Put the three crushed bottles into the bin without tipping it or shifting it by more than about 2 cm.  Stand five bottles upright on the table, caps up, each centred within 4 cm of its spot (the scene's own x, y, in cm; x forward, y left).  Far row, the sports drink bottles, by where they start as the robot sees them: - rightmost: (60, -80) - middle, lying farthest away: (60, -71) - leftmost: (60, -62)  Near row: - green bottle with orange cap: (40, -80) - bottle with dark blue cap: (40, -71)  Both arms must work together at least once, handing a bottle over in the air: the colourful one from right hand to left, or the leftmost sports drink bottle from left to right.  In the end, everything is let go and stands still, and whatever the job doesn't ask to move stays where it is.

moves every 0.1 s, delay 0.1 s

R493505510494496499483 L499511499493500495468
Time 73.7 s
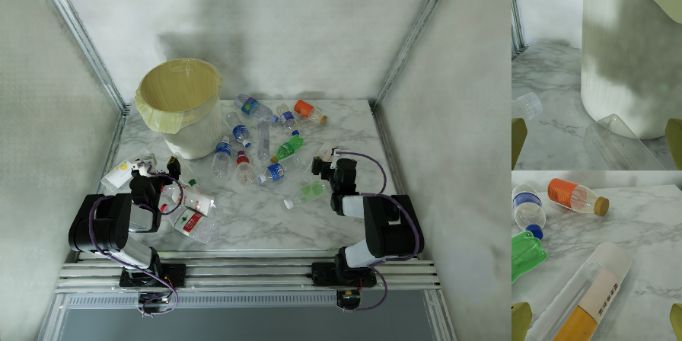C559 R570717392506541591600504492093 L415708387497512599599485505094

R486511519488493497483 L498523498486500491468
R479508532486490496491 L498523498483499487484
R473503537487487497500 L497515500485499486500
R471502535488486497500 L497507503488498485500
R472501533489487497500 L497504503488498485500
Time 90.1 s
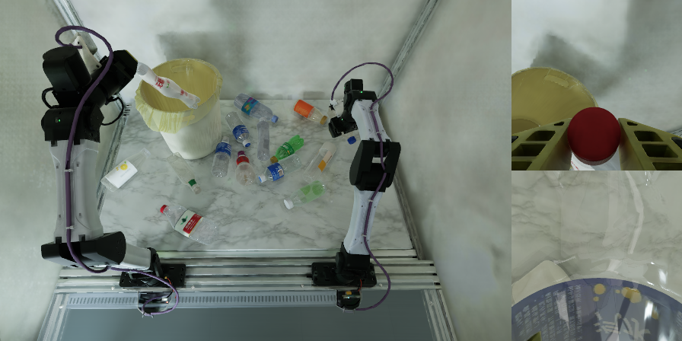C559 R586715420509596526595484527049 L420611403519515597580440494028

R509519479490501505490 L503471526516505518490
R508518479490501505490 L505480527514505520490
R507518480490501506490 L505480527513506519490
R508519480490501506490 L508490528510507519490
R508521479490501506490 L510498527508509518490
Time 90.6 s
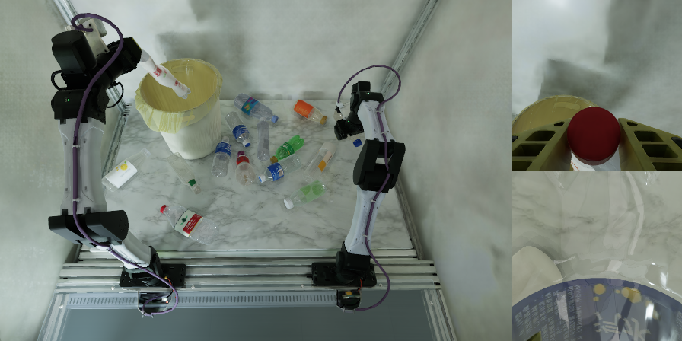C559 R590716418509597523596485526049 L419614414519516597589457490028

R507522479490501506490 L512503527507510518490
R503522481490500506490 L512495518508509514490
R503521481490500506490 L514497517507510513490
R503521481490501506490 L516500516506511513490
R505523480490501506490 L517506519504512514490
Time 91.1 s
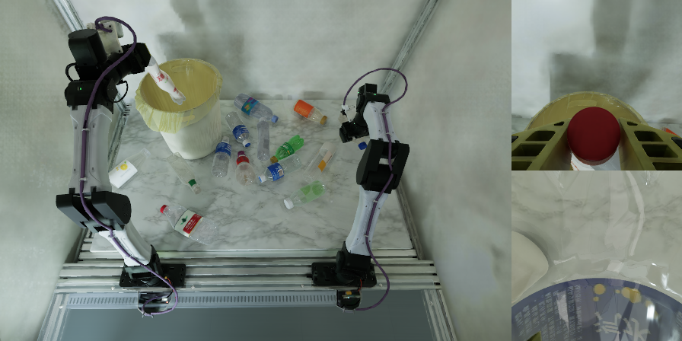C559 R594718415508598520596487524049 L420624424523523594595472483028

R504523481490501506490 L516506517504510511490
R504524480490501506490 L517513516501511511490
R504525479490501506490 L519517514500513510490
R505526478489502507490 L521522516499514511490
R504524480490501507490 L519517512499513509490
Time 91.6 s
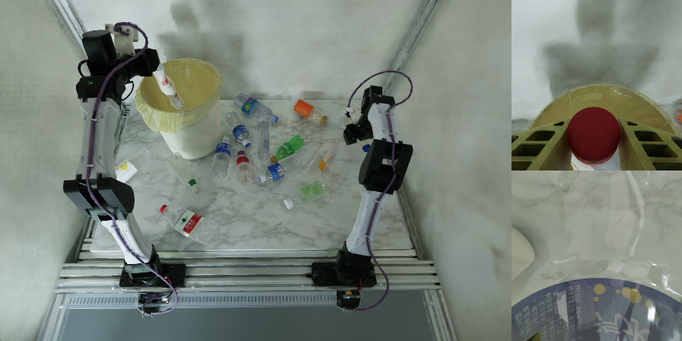C559 R599719412508598516597488522049 L423635431529531590595484474028

R504523481490502507490 L522518511499514508490
R504524480490502507490 L524518510499515508490
R504526479489502507490 L527522511499517508490
R502526480490501507490 L524516509500515506490
R503528479489501507490 L526519509499516505490
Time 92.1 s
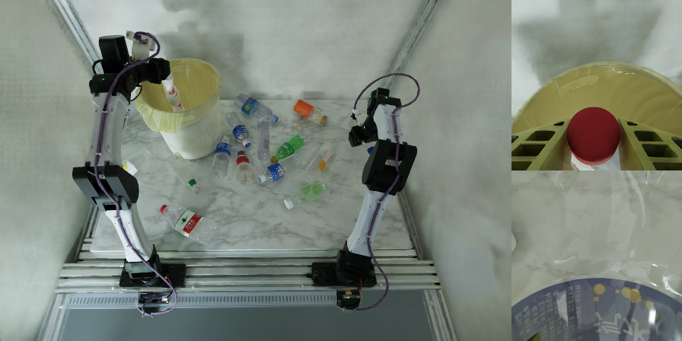C559 R603720410508599515597489519049 L429649437538542583592491462028

R504529478489502507490 L529518508500518505490
R505529478489502507490 L533519509500520504490
R506532476488503507490 L539523508500522503490
R506533476488503508490 L541524508500523502490
R505534477488502508490 L540521506501522501490
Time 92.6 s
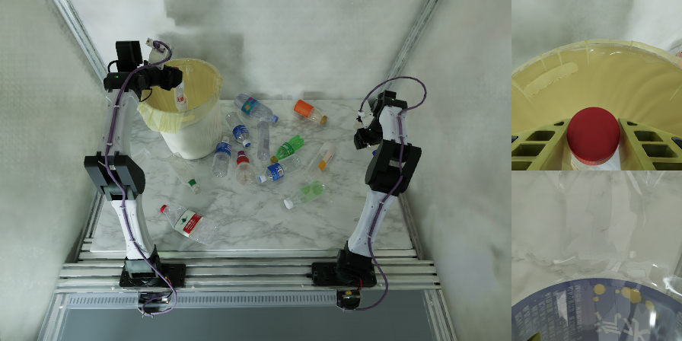C559 R608721407508599513598490516049 L438661441549548572584495446028

R504537477489502508490 L541519504503523500490
R503540478488502508490 L541518503504523499490
R501541479489502508490 L540515503504522498490
R500542484491502507490 L535514502504518498490
R498546485491501507490 L528513500504514497490
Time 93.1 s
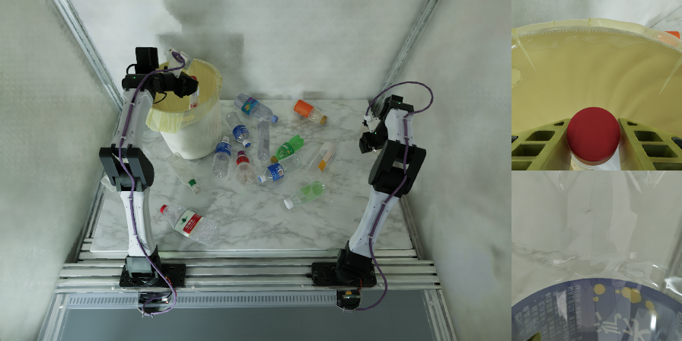C559 R612724403507599509599492513049 L449672444563549560571496429028

R497545488492501507490 L523510498504511497490
R497541491493501507490 L518507500504509497490
R496542490493501507490 L515501500505507497490
R495545489492501507490 L513497500505506496490
R494547487491500508490 L512500499503506496490
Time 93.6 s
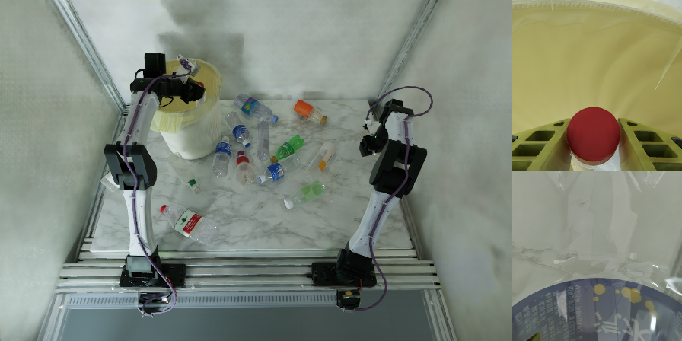C559 R613727402507599508599492513049 L452679444566550556567495425028

R494546488491500508490 L512496498503505497490
R494544488491500508490 L512492498505505497490
R493544487491501507490 L512495498504505497490
R492544486491501508490 L512497497503505497490
R492542486491501507490 L511490497505505497490
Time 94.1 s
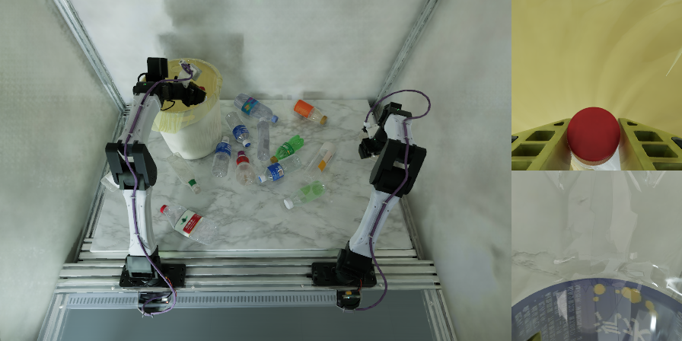C559 R613731402507600507599492513049 L453683444567551554566493425028

R492539487491500507490 L511488497505505497490
R493537488492500507490 L511486497505505497490
R492537487491500507490 L511483497506505496490
R492537487491501507490 L511483497505504496490
R492537487491501507490 L511483497505504496490
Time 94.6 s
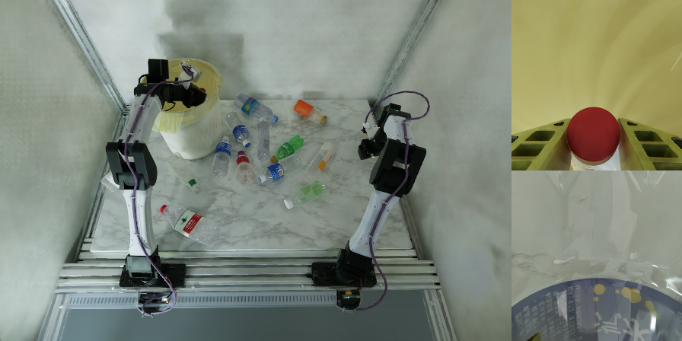C559 R613732402506600507599493513049 L453685444567551554565493425028

R493533487492501507490 L509482497505504497490
R495522491495500505490 L507483497504503498490
R498508496498500503490 L503486497503501498490
R500500501 L500487498
R500499502 L499489499
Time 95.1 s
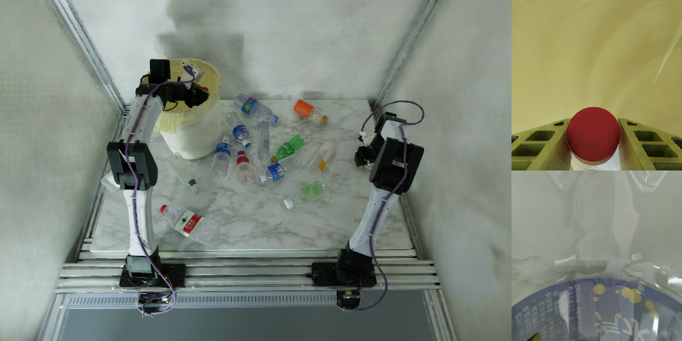C559 R612741399500600500599500513049 L456682443570547553562494422028

R500498501 L499494500
R501498501
R501498501 L499503501
R501498501 L499503501
R501499501 L499503501
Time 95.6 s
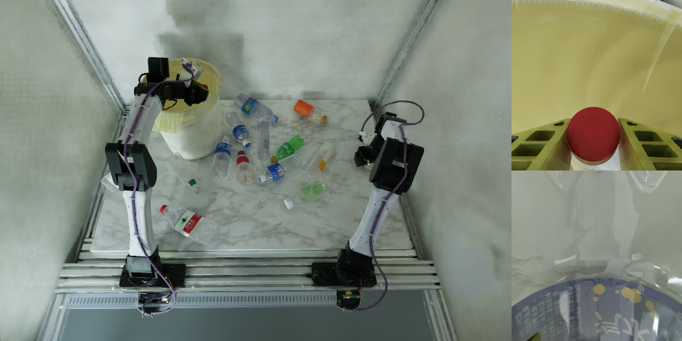C559 R611741399500600500599500513049 L456679443571546554562495422028

L499503501
L499503501
L499503501
L499503501
L499503501
L499503501
L499503501
L499503501
L499503501
L499503501
L499502501499500501528
L499503500499500501528
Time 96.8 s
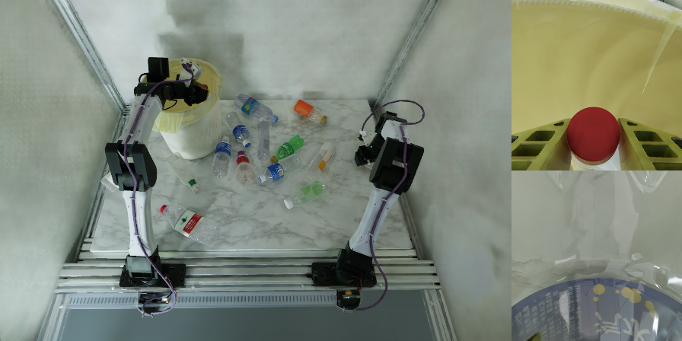C559 R612741399500600501599500513049 L456679443571546554563495422031

L499503500499500501523
L499506500
L499506500
L499505501
L499505501
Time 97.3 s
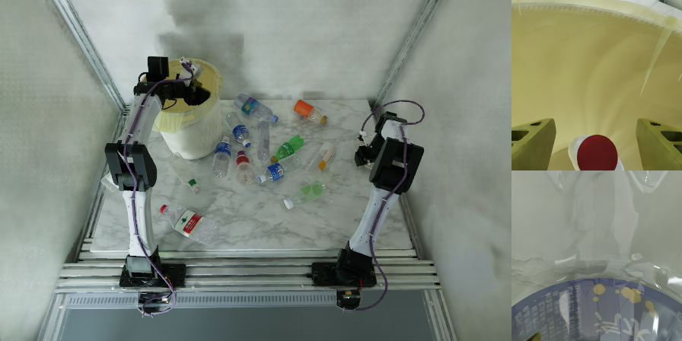C559 R612741399500600500599500513049 L456678443571546554563495422054

L499505502
L494497496
L490487491498499502500
L479466497505494504500
L469447504512490506500
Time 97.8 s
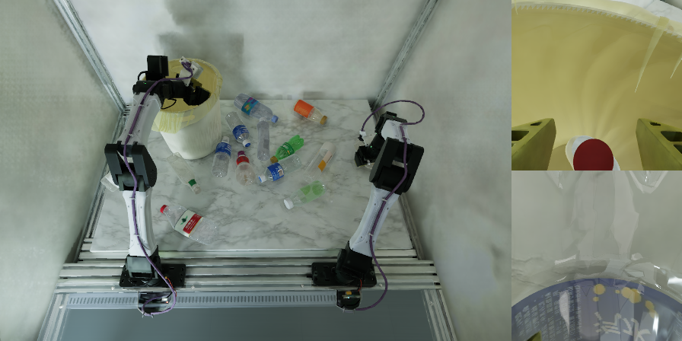C559 R612741399500600500599500513049 L455676442570547553563494422054

L460444512518485508500
L456444516520481509500
L456449514519479508500
L458443512521478508500
L463445492514479505500
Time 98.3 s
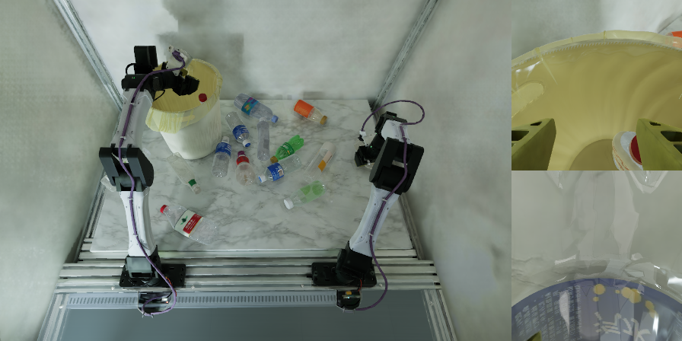C559 R612741399500600500599500513049 L442665448552545573577513437054

L467452473506479503500
L475460471502484501500
L481467465498488499500
L486481459492491497500
L487494451486492496500
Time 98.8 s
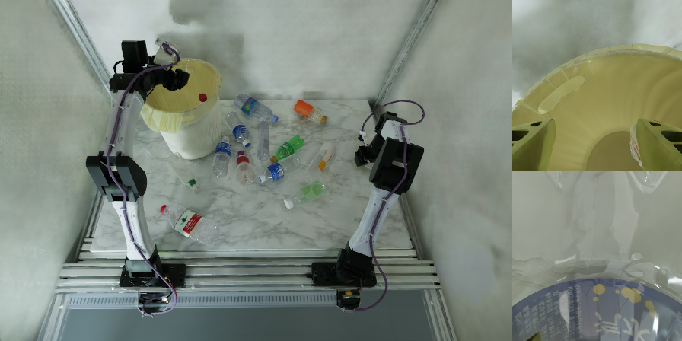C559 R612741399500600500599500513049 L436656438541548578584514447054

L489495460489493496500
L486489459490492496500
L483486458491491497500
L482485455491490497500
L483485461494491498500
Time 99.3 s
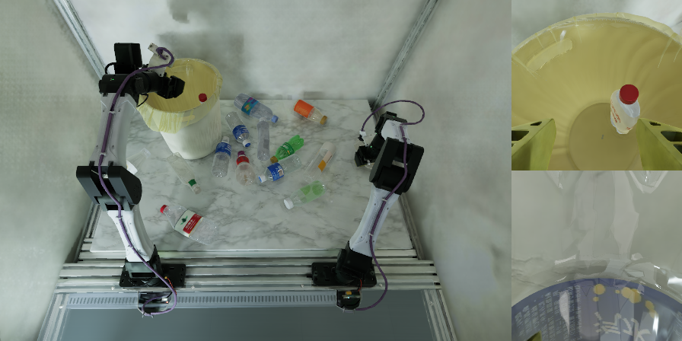C559 R612741399500600500599500513049 L434655426538557573587505451054

L486485465495492498500
L487488470496492498500
L487491473496493498500
L488490475497493498500
L489489477498493499500
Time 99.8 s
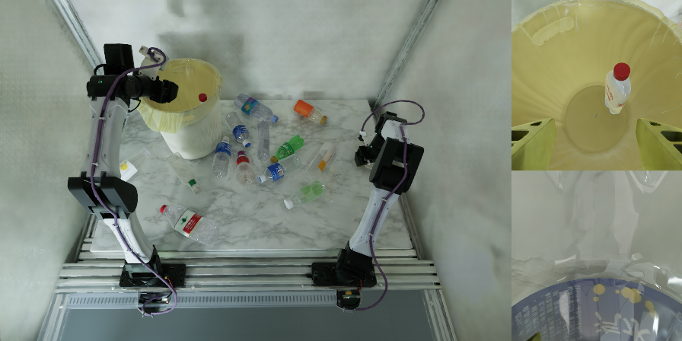C559 R612741399500600500599500513049 L431652418534561571590501456054

L491489481500494499500
L491490482500495499500
L492491482500495499500
L491491482499494499500
L491490481499494499500
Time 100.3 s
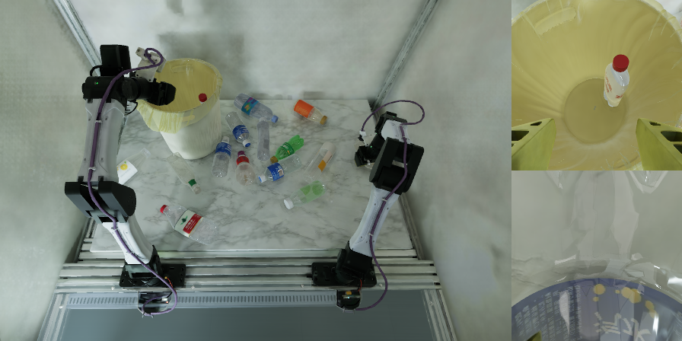C559 R612741399500600500599500513049 L430652415533563571591500458054

L492490483500494499500
L492489485501495499500
L493489487502496499500
L493490489501496499500
L493491490501496499500
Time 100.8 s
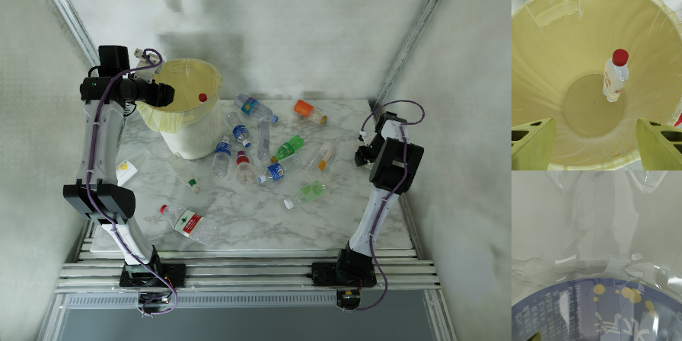C559 R612741399500600500599500513049 L429652413532564570591500459054

L493491490502496499500
L495491491502497500500
L497492495
L499495500
L499500503
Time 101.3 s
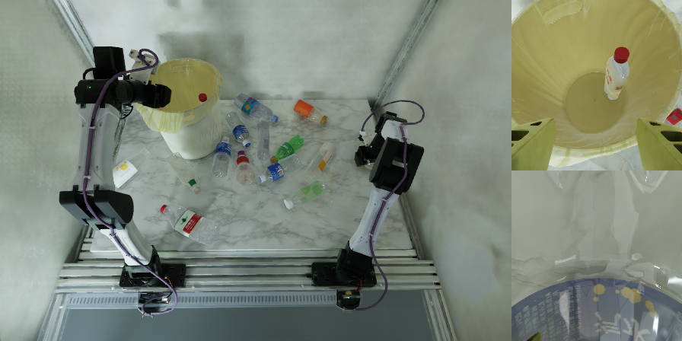C559 R612741399500600500599500513049 L428649410530563572593500462054

L500500503
L500500503
L500500503
L500500503
L500500503
L500500503
L500500503
L500500503
L500501502
L500503502
L500504502
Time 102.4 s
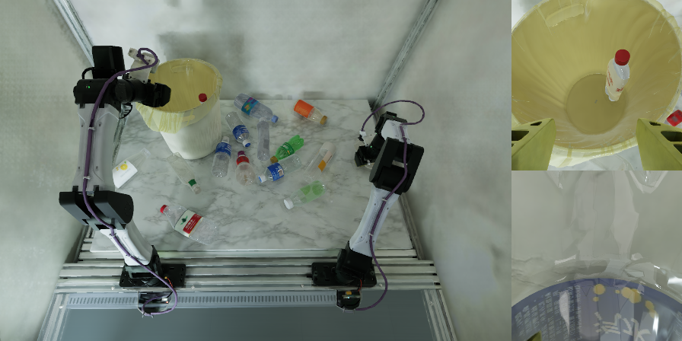C559 R612741399500600500599500513049 L428648410529563572593500462054

L500503502
L500502501
hold
hold
hold
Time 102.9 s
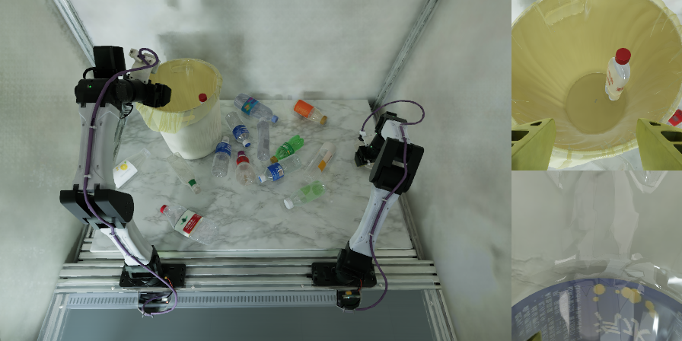C559 R612741399500600500599500513049 L428649410529563572593500462054

R500498500500500500520
R500497500500500500520
R500497500500500500518
R500498500
R498484496499500501500
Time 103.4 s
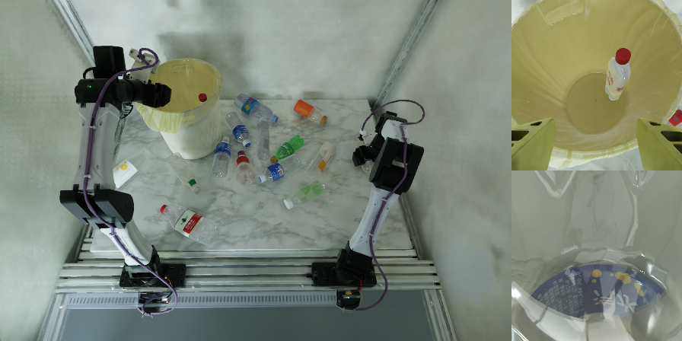C559 R612740399500600501599500513068 L428649410529563572593500462054

R496469493497500501500
R500455492502499502500
R503447491507499502500
R506447480514498502500
R508446473520498502500
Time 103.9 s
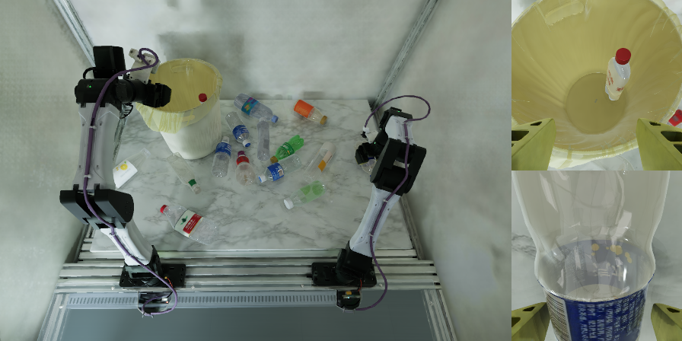C559 R613731396499600501599501513068 L428649410529563572593500462054

R505455470521498502500
R504465479521497501500
R500478494517496500500
R498483497516496500500
R498484498516497499500
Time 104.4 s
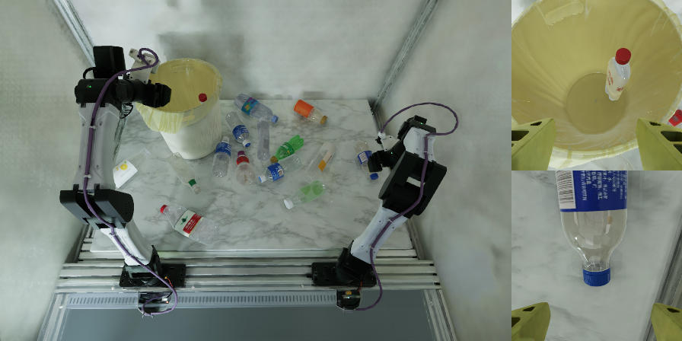C559 R615721382496599513599502512068 L428649410529563572593500462054

R499481494516499499500
R501479499515499498500
R500485506513499498500
R498493509510498499500
R496498508508498500500
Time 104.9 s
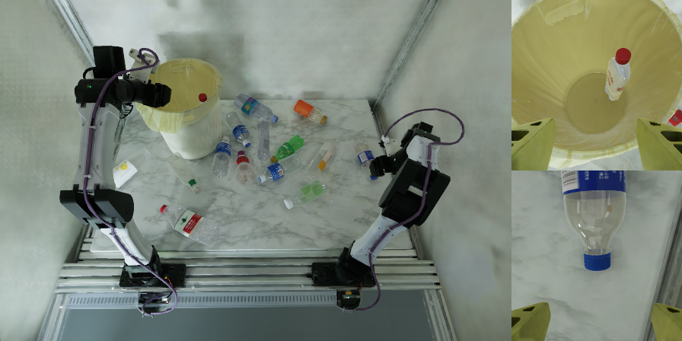C559 R616720378497598520599501511068 L428649410529563572593500462054

R496499508508498500500
R496499508507498500500
R496500508507498500500
R496501508507498500500
R495501508506499500500
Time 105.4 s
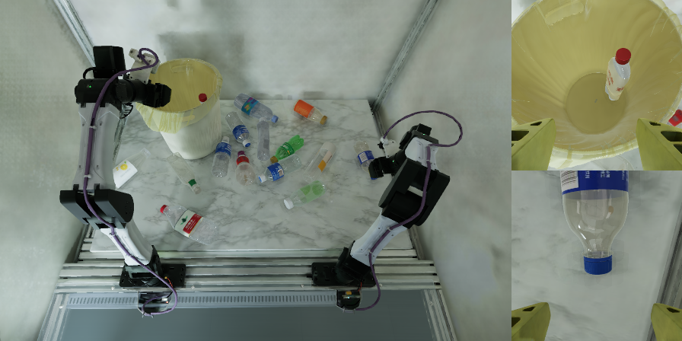C559 R616722378497598520599501511068 L428649410529563572593500462054

R495499508506498500500
R496497508506499500500
R497497507506499500500
R496497507506499500500
R496497507506498500500
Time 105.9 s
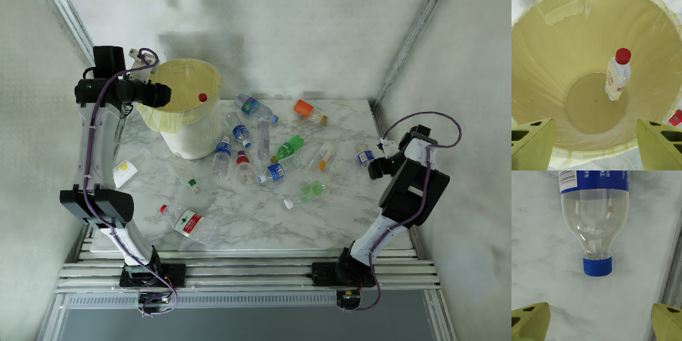C559 R616723378497598521599501511068 L428649410529563572593500462054

R497496506505499500500
R498493506505499500500
R499492505504499500500
R499493502
R499495501
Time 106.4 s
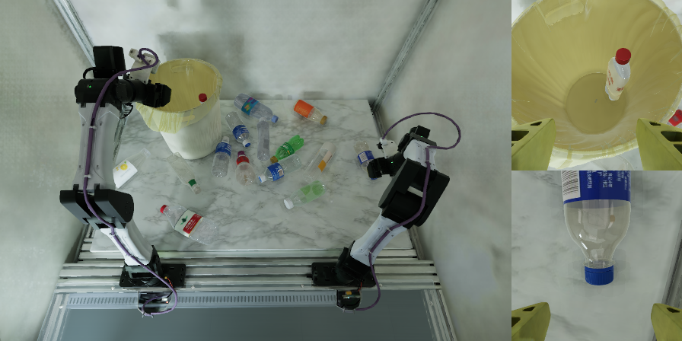C559 R615723380496597525599501512068 L428649410529563572593500462054

R500498500
hold
hold
hold
R501510504503499499488
R503519509506498498488
